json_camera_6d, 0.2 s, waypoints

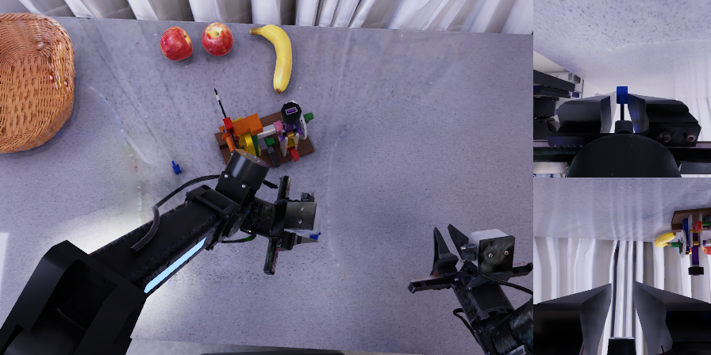R 280 89 580, -12 -71 69, -99 13 -4, 21. L 82 105 666, 82 34 46, 18 -92 35, 14. Camera 766, 0 -34 -94
{"right": {"position": [0.280, 0.089, 0.580], "rotation": [0.058, 0.688, 0.723, -0.991, 0.127, -0.041], "gripper": 0.021}, "left": {"position": [0.082, 0.105, 0.666], "rotation": [-0.543, 0.205, 0.815, 0.183, -0.917, 0.353], "gripper": 0.014}}

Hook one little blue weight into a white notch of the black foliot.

{"right": {"position": [0.280, 0.088, 0.579], "rotation": [0.047, 0.691, 0.722, -0.991, 0.122, -0.053], "gripper": 0.020}, "left": {"position": [0.035, 0.073, 0.624], "rotation": [-0.511, 0.254, 0.821, 0.116, -0.926, 0.359], "gripper": 0.000}}
